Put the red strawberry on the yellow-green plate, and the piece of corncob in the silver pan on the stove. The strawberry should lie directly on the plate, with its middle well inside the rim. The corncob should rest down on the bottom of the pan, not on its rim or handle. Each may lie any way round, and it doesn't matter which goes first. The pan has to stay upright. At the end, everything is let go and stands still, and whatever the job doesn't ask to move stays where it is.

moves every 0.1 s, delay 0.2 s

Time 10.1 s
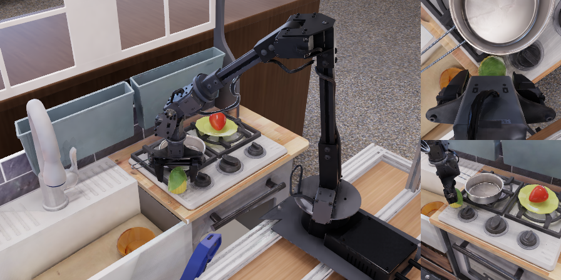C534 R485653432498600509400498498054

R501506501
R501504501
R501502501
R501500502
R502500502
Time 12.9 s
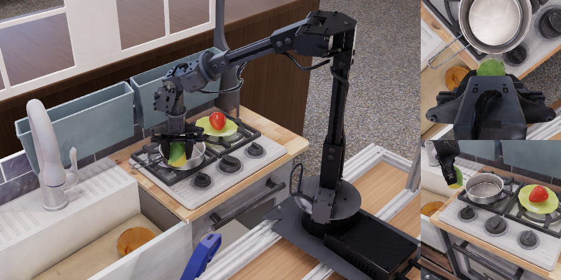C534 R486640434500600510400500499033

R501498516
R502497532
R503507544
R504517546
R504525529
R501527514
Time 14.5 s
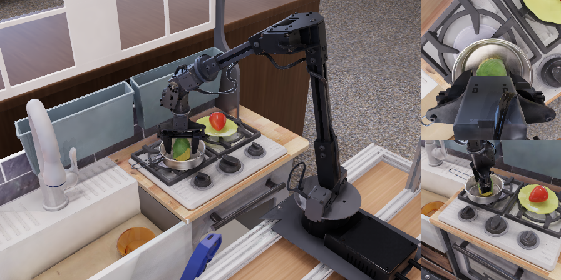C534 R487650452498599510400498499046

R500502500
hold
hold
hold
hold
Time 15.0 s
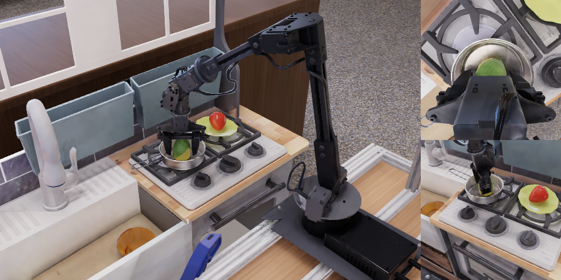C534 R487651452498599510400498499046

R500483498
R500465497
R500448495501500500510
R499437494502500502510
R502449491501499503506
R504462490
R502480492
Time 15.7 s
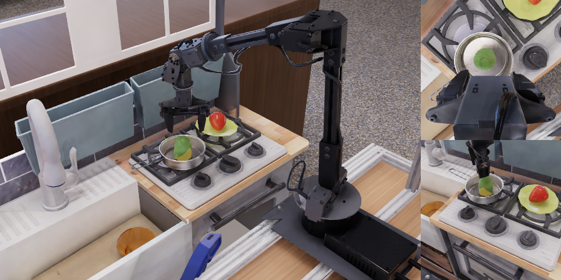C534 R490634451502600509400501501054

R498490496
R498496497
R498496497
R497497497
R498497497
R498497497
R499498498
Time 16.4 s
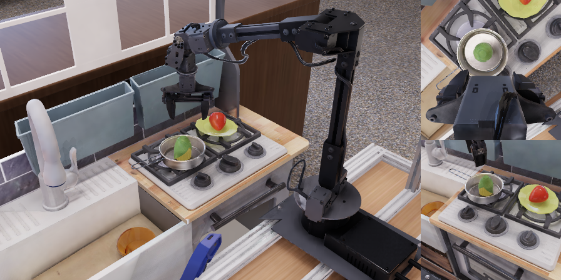C534 R491627449500600509400500501055

hold
hold
hold
hold
hold
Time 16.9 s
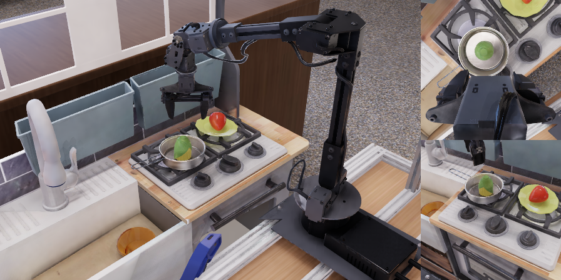C534 R491627449500600509400500501055

hold
hold
hold
hold
hold
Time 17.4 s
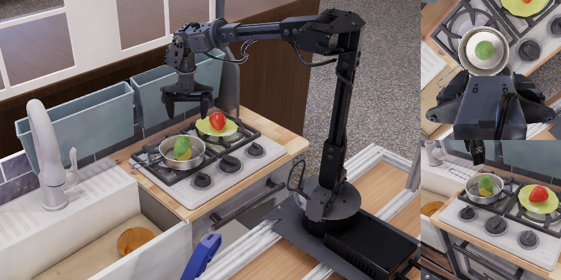C534 R491627448500600509400500501055

hold
hold
hold
hold
hold
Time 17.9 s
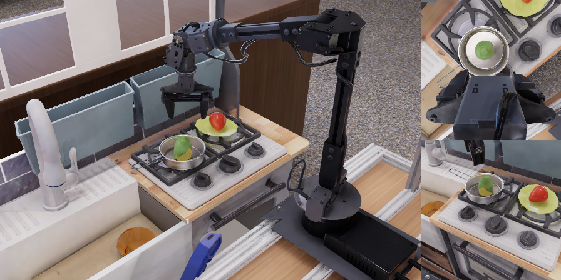C534 R491627448500600509400500501055

done
